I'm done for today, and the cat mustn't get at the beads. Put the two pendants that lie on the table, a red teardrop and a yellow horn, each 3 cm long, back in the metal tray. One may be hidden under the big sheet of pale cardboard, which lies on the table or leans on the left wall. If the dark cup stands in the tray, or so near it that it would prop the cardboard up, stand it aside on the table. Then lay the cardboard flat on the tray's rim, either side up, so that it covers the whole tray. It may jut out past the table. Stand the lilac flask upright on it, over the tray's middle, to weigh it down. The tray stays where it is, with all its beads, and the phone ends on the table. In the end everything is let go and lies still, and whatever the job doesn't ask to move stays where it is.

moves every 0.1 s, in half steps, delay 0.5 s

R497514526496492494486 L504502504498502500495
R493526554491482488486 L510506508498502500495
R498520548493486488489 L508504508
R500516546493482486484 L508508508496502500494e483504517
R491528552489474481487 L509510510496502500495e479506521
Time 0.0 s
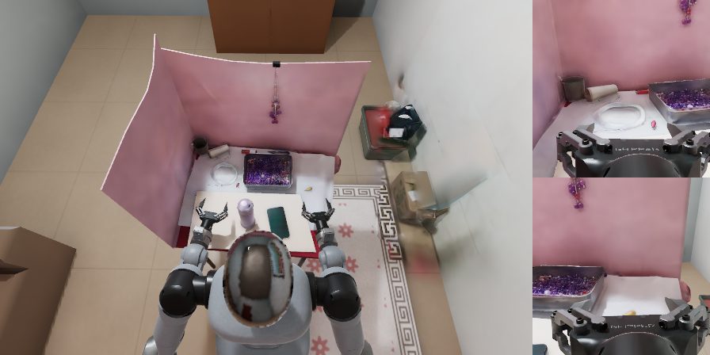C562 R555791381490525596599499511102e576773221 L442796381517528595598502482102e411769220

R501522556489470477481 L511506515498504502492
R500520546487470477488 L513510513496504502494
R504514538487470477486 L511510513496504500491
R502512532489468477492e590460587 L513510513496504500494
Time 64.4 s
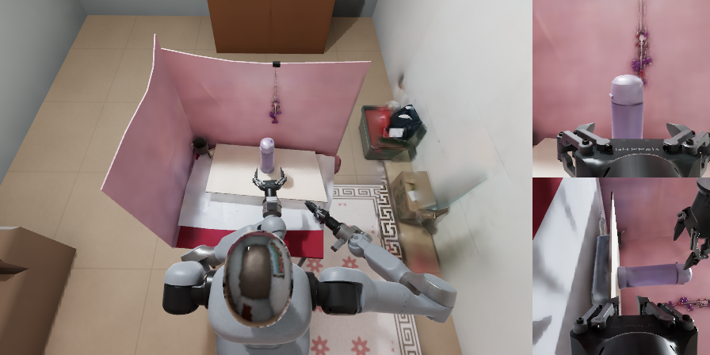C562 R545798377428504569501400507024e633735266 L503762406495515599600500505101e428786303

done
